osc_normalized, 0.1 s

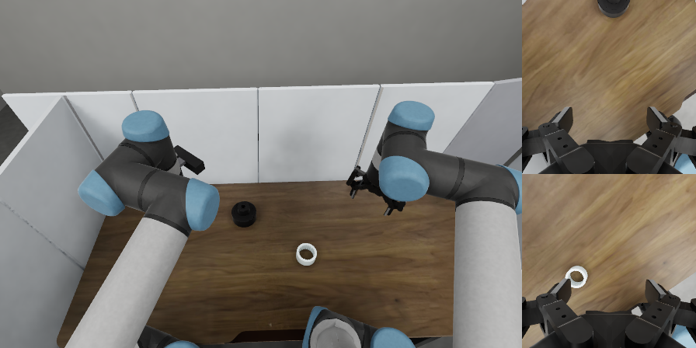R 325 -249 298, -1 0 -100, -65 -76 1, 85. L 330 258 302, 1 1 -100, -66 -75 -1, 85. Camera -84 60 912, 66 -3 -75, -6 -100 -1

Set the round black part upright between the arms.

[0.028, 0.029, -0.066, 0.000, 0.000, -0.039, -1.00, 0.000, 0.000, -0.001, 0.000, 0.001, 0.000, -1.00]
